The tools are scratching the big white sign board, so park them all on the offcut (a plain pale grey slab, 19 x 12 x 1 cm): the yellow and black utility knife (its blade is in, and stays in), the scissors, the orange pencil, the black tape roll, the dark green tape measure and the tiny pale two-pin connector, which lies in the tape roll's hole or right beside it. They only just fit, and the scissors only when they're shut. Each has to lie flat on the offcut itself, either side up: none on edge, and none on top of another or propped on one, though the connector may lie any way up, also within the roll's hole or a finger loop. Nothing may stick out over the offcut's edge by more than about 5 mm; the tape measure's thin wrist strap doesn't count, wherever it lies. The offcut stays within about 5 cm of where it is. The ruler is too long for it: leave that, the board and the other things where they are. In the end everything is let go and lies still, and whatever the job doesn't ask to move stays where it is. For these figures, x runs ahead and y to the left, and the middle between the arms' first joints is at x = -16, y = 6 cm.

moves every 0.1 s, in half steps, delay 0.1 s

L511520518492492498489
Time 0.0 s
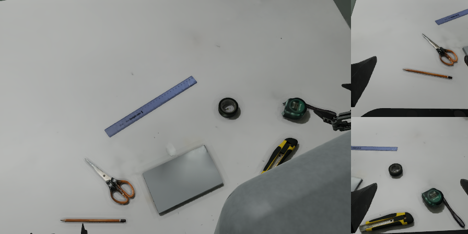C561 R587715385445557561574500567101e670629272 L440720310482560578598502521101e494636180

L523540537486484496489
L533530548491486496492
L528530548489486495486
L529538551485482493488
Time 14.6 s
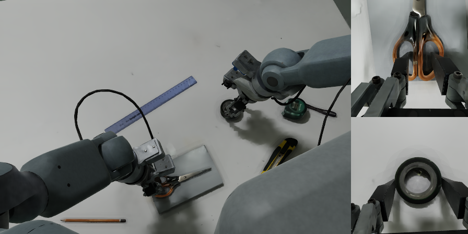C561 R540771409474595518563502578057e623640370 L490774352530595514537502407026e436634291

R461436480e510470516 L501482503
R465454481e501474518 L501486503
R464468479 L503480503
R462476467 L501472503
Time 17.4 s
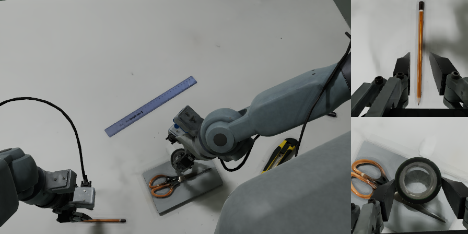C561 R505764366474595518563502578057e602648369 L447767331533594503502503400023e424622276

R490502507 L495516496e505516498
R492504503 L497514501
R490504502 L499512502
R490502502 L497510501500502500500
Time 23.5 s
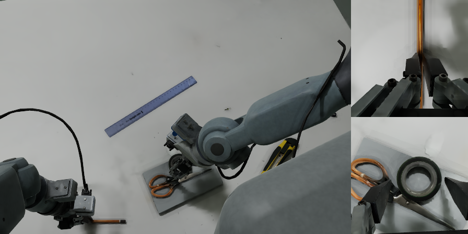C561 R503768365473594519563502578069e599650367 L446775329532595502502502400006e427629279

R499476502 L547440526503484499494
R499478502 L557450524503488497494
R503468503500492500500 L560470523502488496494
R507460503500484500500 L568484529501486498494
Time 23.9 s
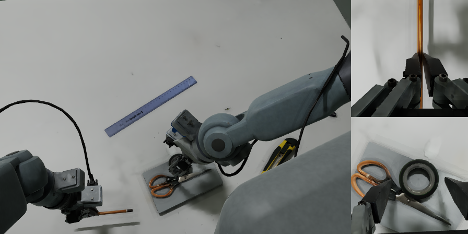C561 R503764365473594519563502578069e600649368 L451767332531595505511502401006e423622274

R505454503502482501500 L574490530501486498494e506518496
R518466499500478500500 L580494528502486496494e509524495
R531476499500474500500 L578496527502486496494
R541482506500476500500 L575496528501486498494
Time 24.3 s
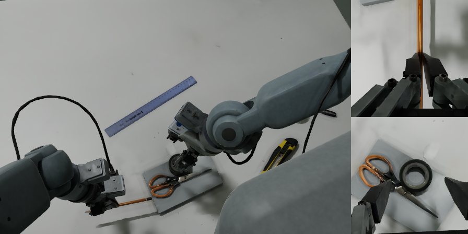C561 R505757365470594516553502585069e605643373 L463765337530595509522502402006e424625273

R540490503500476500500 L575494528501486498494
R542496504500474500500e521450527 L578496527501486498494
R548502505499476497500e514448526 L576496526501486498494
R549502509501474498496 L575496528502486496494e519534502
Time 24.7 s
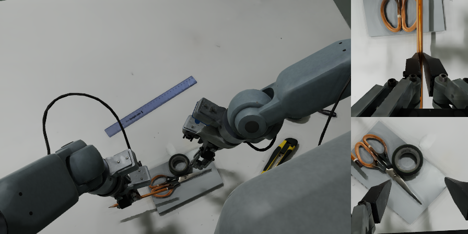C561 R514754366468594510535502594069e612633377 L479765342529595512534502406006e427630276

R548504507500474500500 L573496527503486499494e520538500
R548504505501476498500 L573496527503484499494
R546504506501476498500 L578496527502486496494
R547504504498476499500 L575498528501486498494
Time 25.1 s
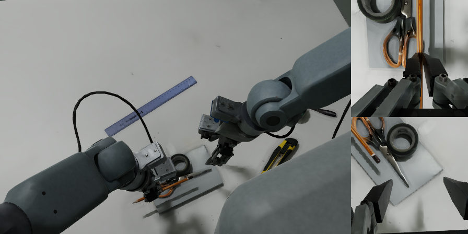C561 R523755367467594504517501599066e616626380 L492765347527595516544503410006e431637277

R548504507498478499500e509462513 L570500526501486498494
R556504513501472498500e512458512 L562520522501486498494
R564504514503464499500 L549542518501484498494
R575508515501466498495 L524534509498490499494
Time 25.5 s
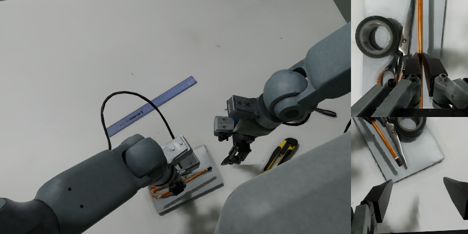C561 R533755368466594497496502600066e618619382 L506768352526594520553503415006e437643280

R574508512499466497495 L502512501
R571506513501464498495 L492498507
R569506517501464498500 L497496507e494486513
R570508515501466498500 L497496505e492484516
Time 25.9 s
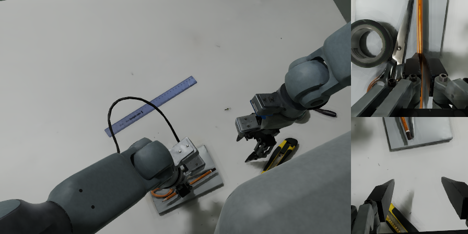C561 R547756369468594488469502595061e622612383 L508771351526595519555502417006e440647281

R571508517501466498500e521486497 L495498506
R573506514501464498500e524488496
R570506515501466498500
R542504509501480498500
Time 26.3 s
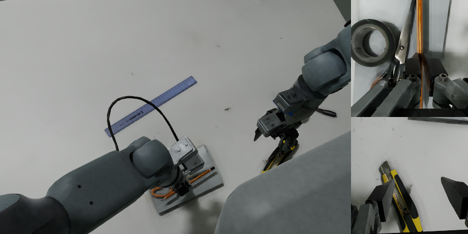C561 R560757371472594480445501584060e625609383 L507771352526595519555502417006e440645283

R539508511501484498495
R539510507500478500495 Le494484517
R544512509501480498500 Le495484520
R525508507501488498500
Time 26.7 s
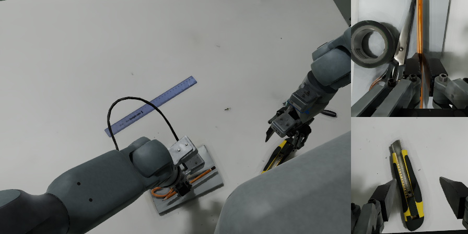C561 R568759372476594477433501575057e625608383 L507771352526595520555502417006e439644284

R515512505500490500500
R510518502500488500500
R513522501499490497500
R511518501499492497500 Le496484518
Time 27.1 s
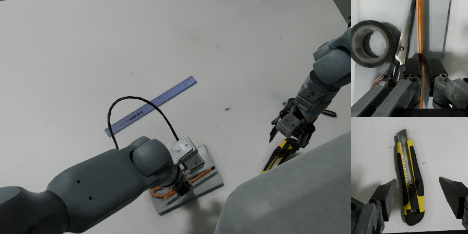C561 R571761373477594475428501569056e624609384 L507771352526595519555502417006e439643285

R510516502501492498500e499514497 Le495484520
R511516501500492500500e502514496
R506514501500494500500
R506512505
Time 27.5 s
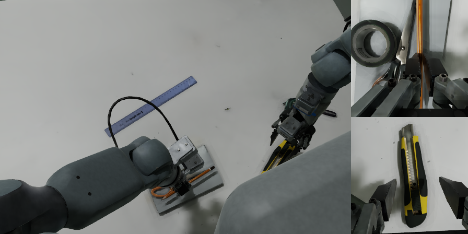C561 R573764373479594474424501565056e622611384 L507771352526595520555502417006e439642287

R502506501
R504502500 Le499490513
Le498490510
hold
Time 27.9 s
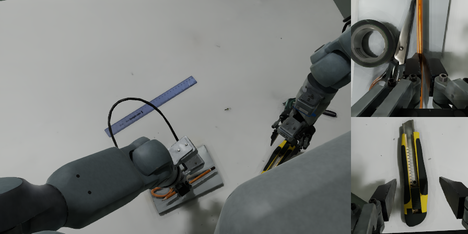C561 R573765374480594474423502564056e622612384 L507771352526595519556502417006e439641288

hold
hold
hold
R500508500 L503508497
R501514498 L505514498
